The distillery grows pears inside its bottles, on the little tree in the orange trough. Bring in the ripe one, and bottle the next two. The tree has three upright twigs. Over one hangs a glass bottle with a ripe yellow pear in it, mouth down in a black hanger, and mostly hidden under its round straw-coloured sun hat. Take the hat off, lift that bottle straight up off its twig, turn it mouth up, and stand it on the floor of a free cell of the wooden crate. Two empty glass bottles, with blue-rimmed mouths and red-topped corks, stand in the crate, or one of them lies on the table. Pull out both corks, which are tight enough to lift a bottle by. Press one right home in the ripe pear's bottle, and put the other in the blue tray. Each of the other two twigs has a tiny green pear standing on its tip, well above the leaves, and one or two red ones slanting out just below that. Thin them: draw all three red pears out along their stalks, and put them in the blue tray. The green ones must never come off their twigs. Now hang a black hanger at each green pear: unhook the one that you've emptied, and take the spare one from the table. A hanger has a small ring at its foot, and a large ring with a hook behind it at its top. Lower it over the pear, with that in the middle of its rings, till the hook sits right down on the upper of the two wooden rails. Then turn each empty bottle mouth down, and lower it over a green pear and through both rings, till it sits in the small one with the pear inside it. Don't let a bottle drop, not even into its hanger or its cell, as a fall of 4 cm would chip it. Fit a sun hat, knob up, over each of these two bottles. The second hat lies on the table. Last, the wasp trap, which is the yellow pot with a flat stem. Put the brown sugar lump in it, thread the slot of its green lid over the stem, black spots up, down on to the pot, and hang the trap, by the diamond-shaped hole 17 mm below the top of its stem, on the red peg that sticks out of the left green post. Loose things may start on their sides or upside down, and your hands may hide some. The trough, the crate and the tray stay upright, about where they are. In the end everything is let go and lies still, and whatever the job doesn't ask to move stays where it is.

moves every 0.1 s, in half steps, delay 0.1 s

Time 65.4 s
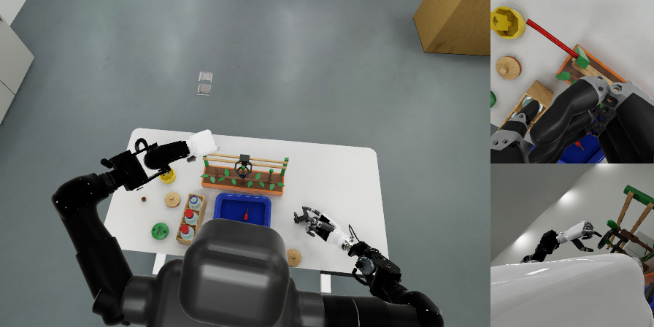C565 R559762324418458539498570571077e608708243 L466743373500600497588501548077e399676308

R531518527526462444500
R530522529524462445500
R524526530520460443500
R518530531516460442500
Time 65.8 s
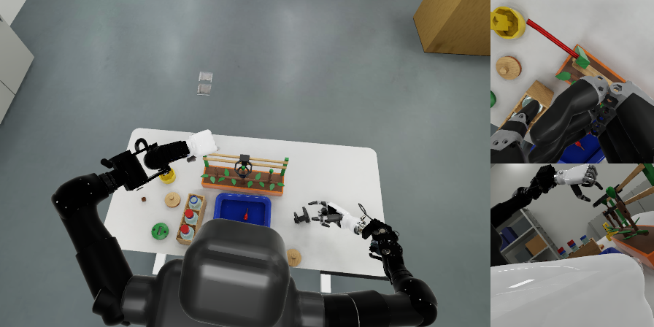C565 R564767327401489511502558581077e607708250 L466743373500600497588501548077e399676308

R511534528512464445500
R507534527509466448500
R504526522505476460500
R501512518505484475500
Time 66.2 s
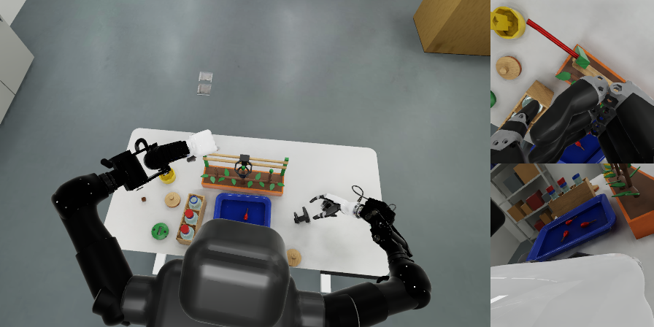C565 R568776332405528486503552586077e606708258 L466743373500600497588501548077e399676308

R499508508502492487500
R497500505
hold
hold
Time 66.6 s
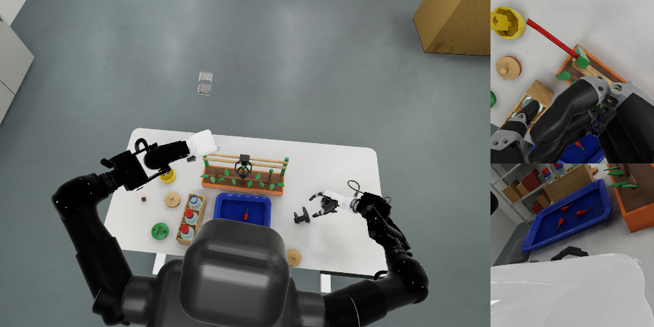C565 R568777333409536482503550587077e605708261 L466743373500600497588501548077e399676308

hold
R492510491
R487520486
R484530479
R482532479
R482528481
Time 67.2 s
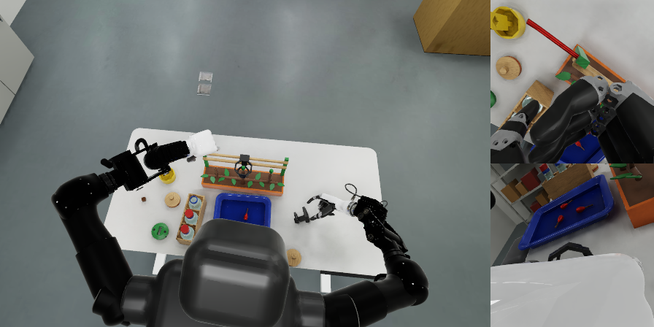C565 R565781331409537482503550587077e605709260 L466743373500600497588501548077e399676308

R485524484
R492514489
R497504494
hold
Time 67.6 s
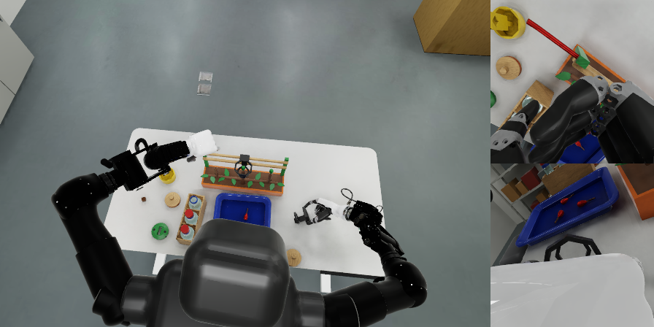C565 R563785329409536482503550586077e605710259 L466743373500600497588501548077e399676308

hold
R500500500502498500460
R500500500502498500460
R500500500500500500460
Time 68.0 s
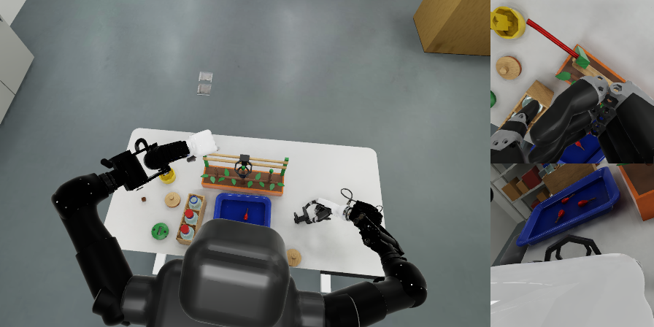C565 R563785328409536481502550587064e605710259 L466743373500600497588501548077e399676308

R500500500500500500460
R500500500500500500460
R500482500
R500464500
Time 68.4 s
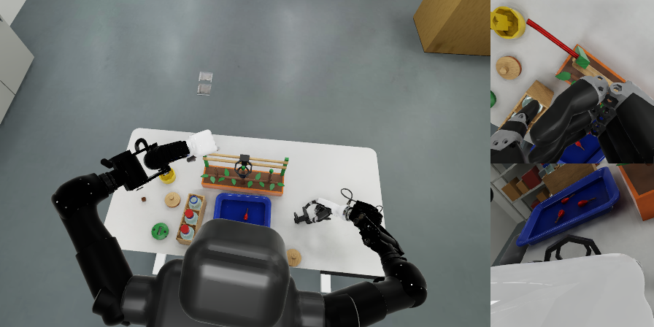C565 R563784328409536481502550586064e605710259 L466743373500600497588501548077e399676308

R494440511507488493490
R486424523514478485490
R475412541525466479490
R468412549530458474490
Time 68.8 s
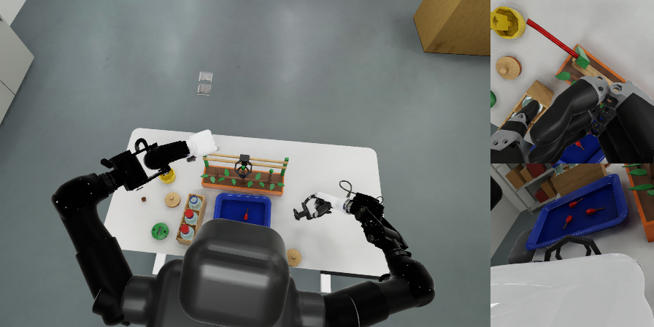C565 R561773331414544473496545589064e606704260 L466743373500600497588501548077e399676308

R460410558534454473490
R454412561538452473490
R448416562539452470490
R444422561539452470490
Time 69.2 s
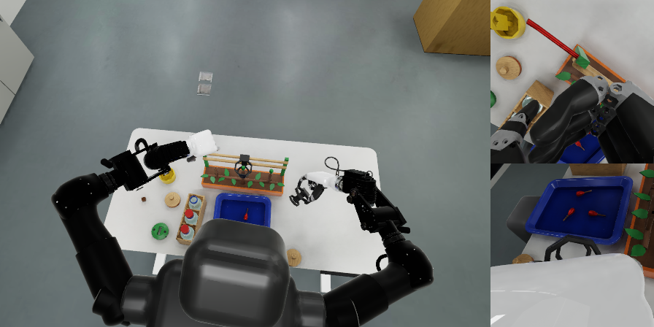C565 R553755343441572462470524592064e603698271 L466743373500600497588501548077e399676308

R440426558539454470490
R437432556539456468490
R432438549541454468490
R427442544543454470490
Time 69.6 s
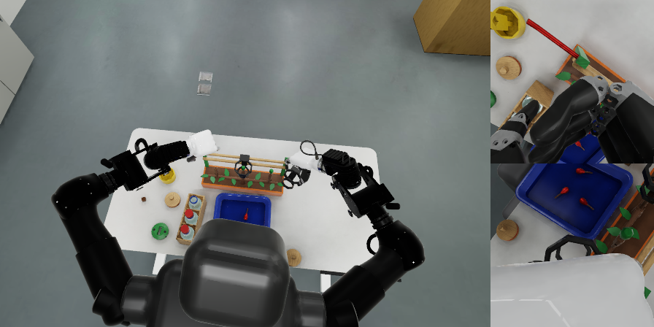C565 R544744354469590470448511585064e599693280 L466743373500600497588501548077e399676308

R431454533540460472490
R434464526536464473490
R450478515527474479490
R461486507518482487490
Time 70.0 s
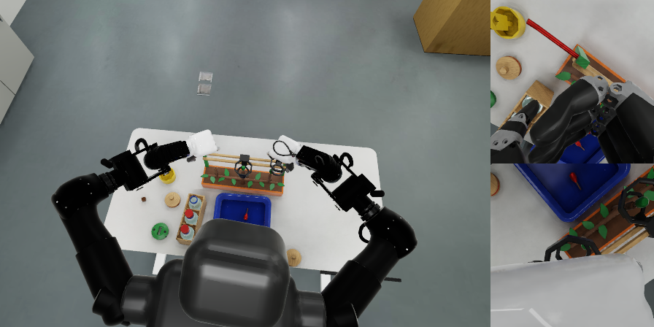C565 R531735361496600492427502568064e593688287 L466743373500600497588501548077e399676308

R482496503509490494490
R492498499
hold
hold
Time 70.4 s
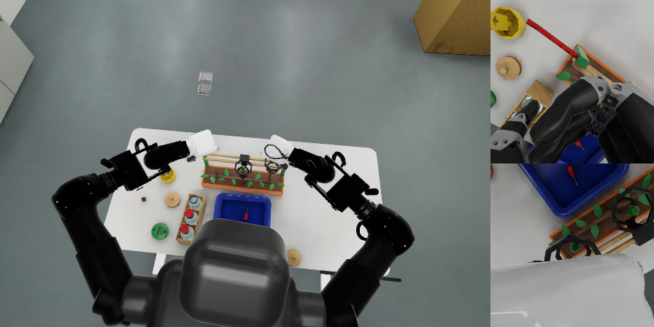C565 R529735361499600496424501565064e592688288 L466743373500600497588501548077e399676308

hold
R498510500
R498522498502500498490
R498532498
R496536499
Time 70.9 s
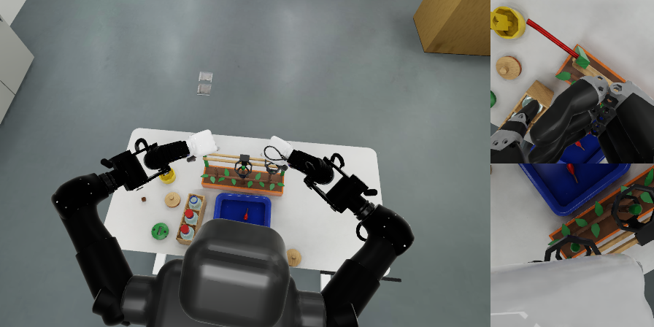C565 R528738361500600497424502565064e592689288 L466743373500600497588501548077e399676308

R498536500
R498534500
R500532502
R501530504
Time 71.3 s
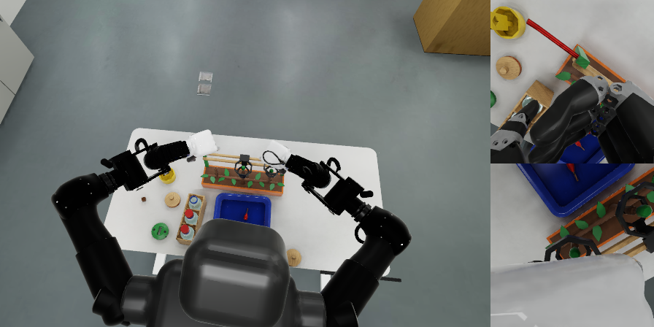C565 R528744361500600497424502565064e591691289 L466743373500600497588501548077e399676308

R501526504
R498524502
R498522502
R498522500
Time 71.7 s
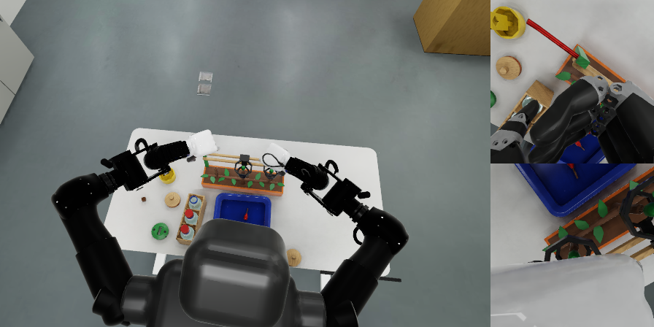C565 R528749362500600497424502565064e591694289 L466743373500600497588501548077e399676308

R498520500
R500518500
R500512500
R500506500
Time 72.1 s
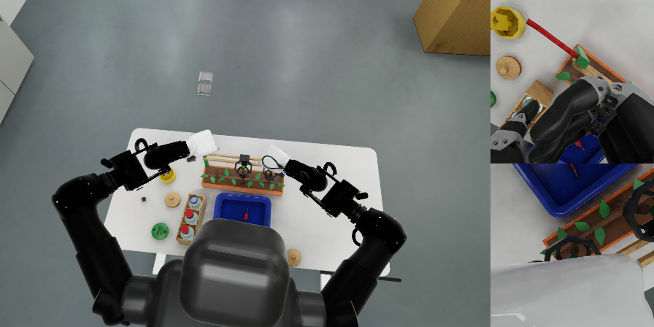C565 R529752362500600497424502565064e591695289 L466743373500600497588501548077e399676308

R498502500
hold
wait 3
R500500502500500500521 L494506479496504499468
R500498502500500500521 L486514460493508497468
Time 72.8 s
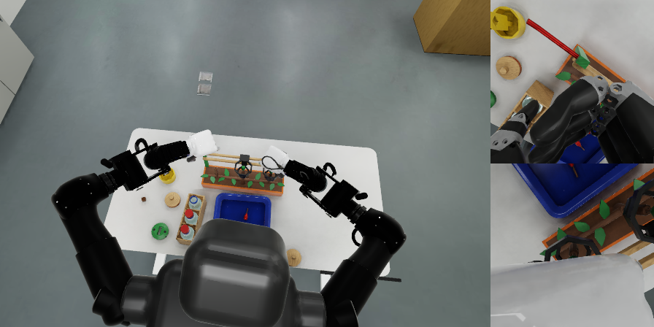C565 R528753362500600497424502565064e591695289 L466744372500600495588502547063e397676307

R500498500500500500518 L475524429487514494488
R500498498500500500505 L466530407480518493500
R495480495 L458534396479520494500
R492462491 L458534394480520491500
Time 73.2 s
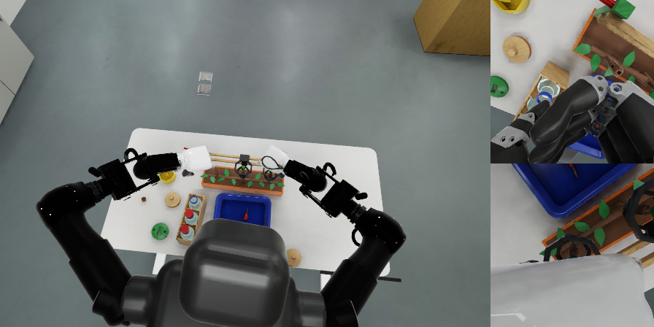C565 R528752362500600497424502565078e591695289 L462749356503599484593503536048e391676302

R471460473493502516500 L457534390478520492500
R452470452483506528500 L457536388478520492500
R439500434469510542500 L460534395480520493500
R429522426461510554500 L461532401480518493500
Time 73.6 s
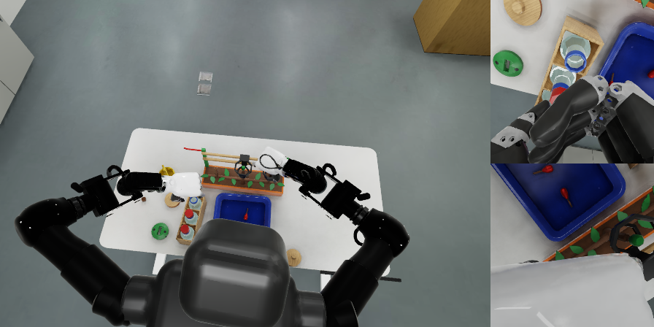C565 R520746354484598487426497567078e592695288 L454756333505595469598502520048e382677293

R433528425458512557500 L472522428485512495500
R434520429458512557500 L481516451489508498500
R437510436458512557500 L492508477496504499500
R442504441458512557500 L497502494
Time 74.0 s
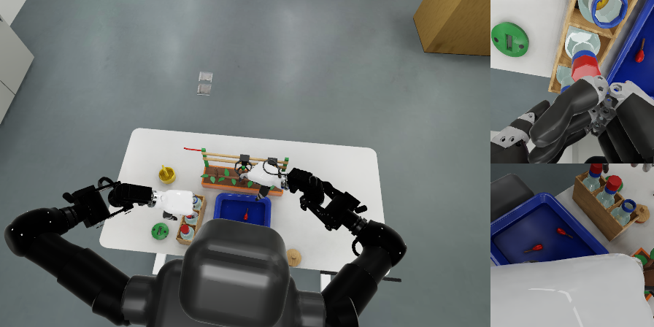C565 R503749338441571462437489577078e594707282 L449760319504591459599501511048e378677288

R452494452458512559500
R459490457458510559500
R474488470458512557500
R481486475456512557500e486564460
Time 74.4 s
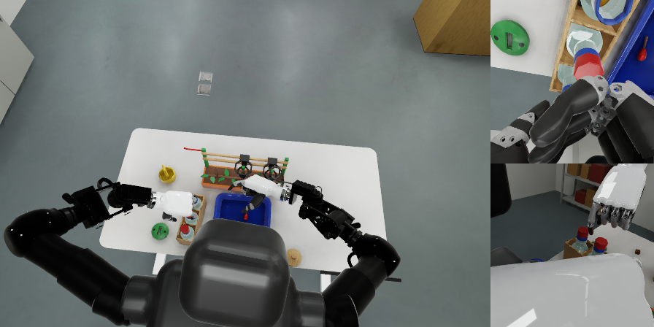C565 R495746330418532453447488584078e593717277 L449760319504591459599501511048e378677288

R495486487458512559500e483562461
R502488491456512559500
R517494505458512557500
R526496509458512559500
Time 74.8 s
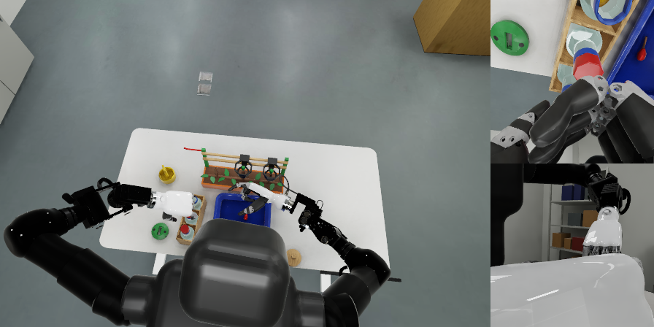C565 R495742328411480458458495591078e590728270 L449760319504591459599500511048e378677288

R542510519456512557500 Le505488505
R551520523458512557500 Le505488505
R556526530461512554500e446552473 L505494507
R556530528463510552500e438550475
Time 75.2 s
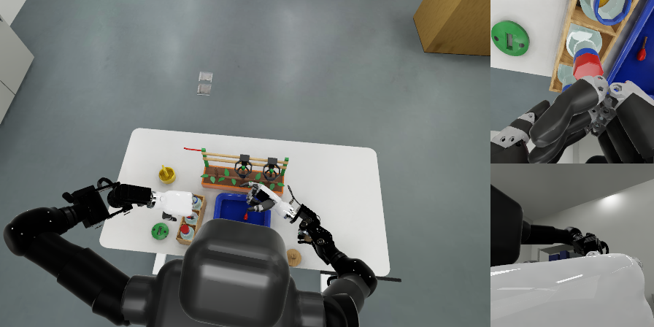C565 R504743332427435478466507594078e583737265 L449760319504591460599500511048e378676288

R543526523471510540500 L497504496
R527518515480506526500 L498504498
R514506508492502512500 L500500500
R505502503e491508494
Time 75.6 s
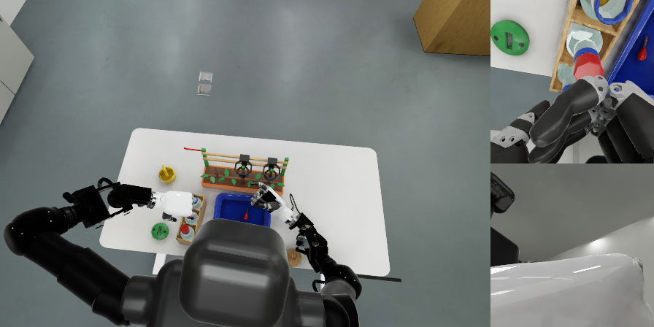C565 R512747336445417495467516593078e575743262 L449760319504591459599500511048e379676289

Re493506493
hold
hold
hold
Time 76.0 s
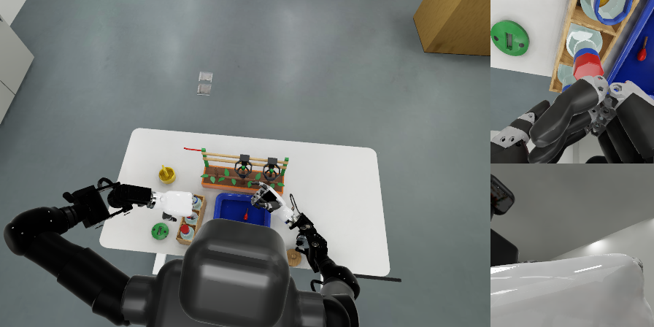C565 R513747336445417495468516593078e574744261 L449760319504591459599500511048e379676289

L502510489
L503520481
L503526471
L502528469
L503526471
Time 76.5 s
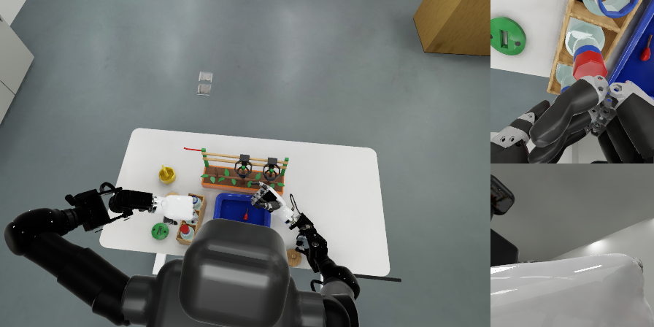C565 R513747336445417495468516593078e574744261 L449764316504592460599500511048e378677289

L504524475
L501514484
L501504492
L501502496
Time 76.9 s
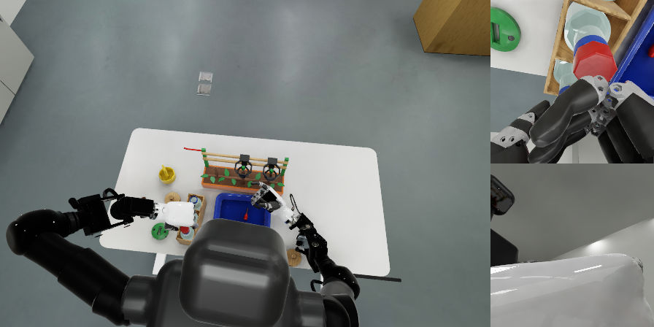C565 R513747336445416495468516593078e574744261 L449767312504591459599500511048e378678289

hold
hold
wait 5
L500500500500502500460
L500500500500502500460
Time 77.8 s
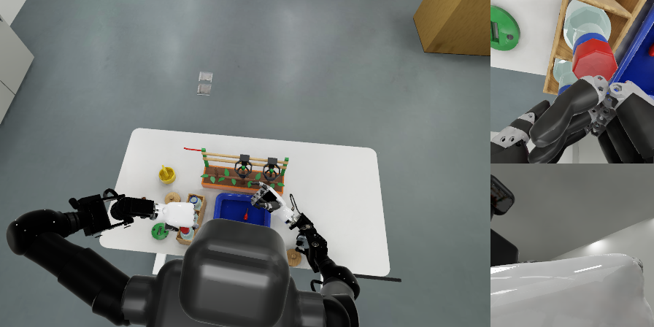C565 R513747336445416495468516593078e574744261 L450768312504591459599500511038e378678289

L498500502500500500475
L498500502500500500475
L498500502500500500475
L500480502
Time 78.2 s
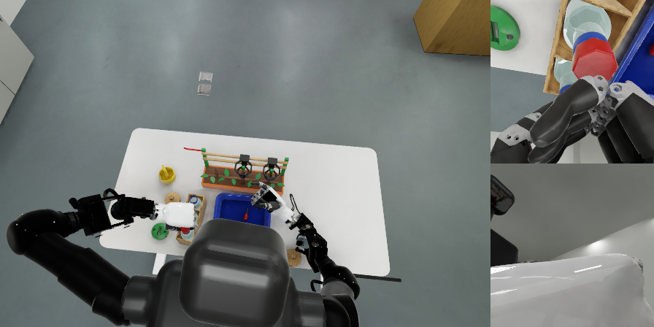C565 R513747336445416495468516593078e574744261 L450768312504591459599500510029e378678288

L500460502
L500440502
L498430502
L501426504
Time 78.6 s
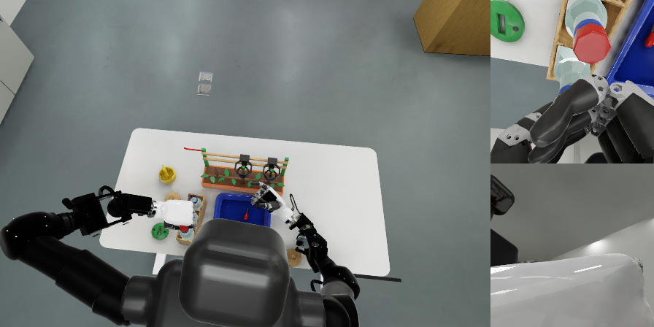C565 R513747336445416495468516593078e574744261 L449759311504591458599501510029e377675285

L501428504
L512426500505500495490
L524422496506502491490
L555424500507504480490
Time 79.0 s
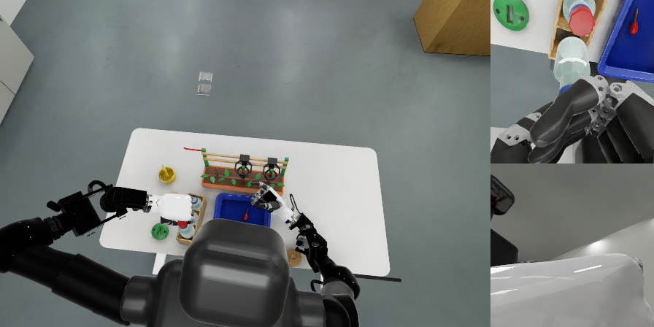C565 R513747336445416495468516593078e574744261 L451745311506591459599498510029e375671280

L581426507509504472490
L593436519508504468490
L597444529504504467490
L594452548502500465490
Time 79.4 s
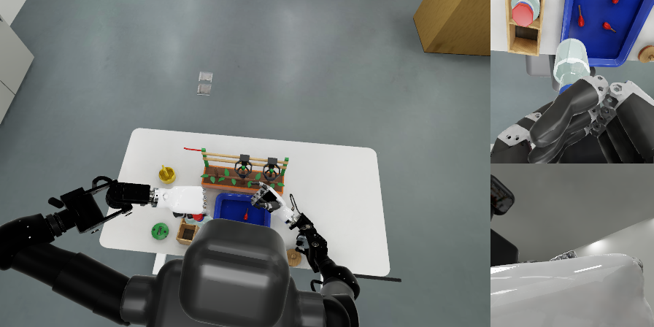C565 R513747336445416495468516593078e574744261 L470728315527589464596474508029e378671284

L590458557499500464490
L577468565498498466490
L569474567497498470490
L550486550496498478490
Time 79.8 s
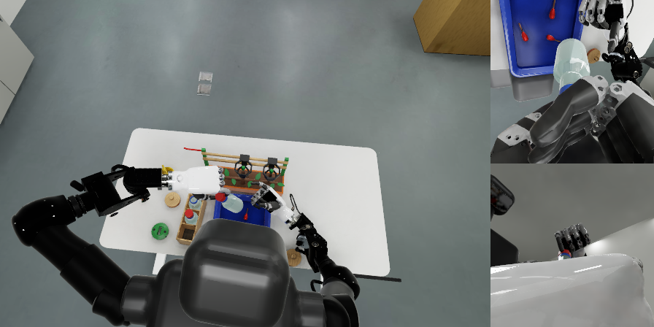C565 R513747336445416495468516593078e574744261 L484721327547581465588453510029e384674295

L533492535497500484490
L515498516499500492490
L505500505
hold
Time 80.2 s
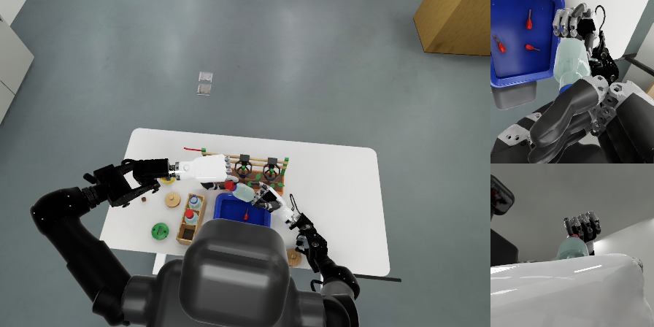C565 R513747336445416495468516593078e574744261 L490719334554576464583446511029e388677300

hold
hold
R487492496496500503489
R474486493494498503489
R470478491
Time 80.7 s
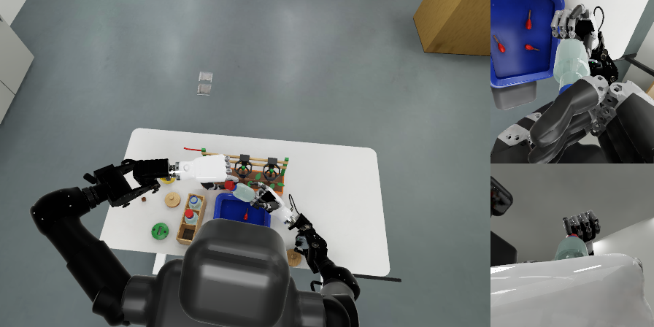C565 R510746336446416497467518593072e573744260 L490719334554576464583446511029e388677300

R470476493498500502500
R476478492e487512476
R479480494e486512478
R489488496
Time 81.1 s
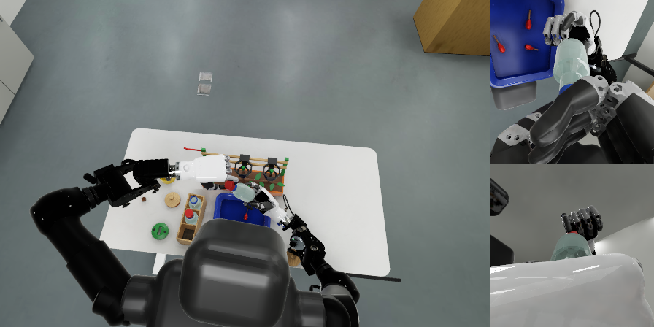C565 R505742334446416497467518592072e572746257 L490719334555576464583445511029e388677300

R496494499
R500498502
hold
R502498502500500500460
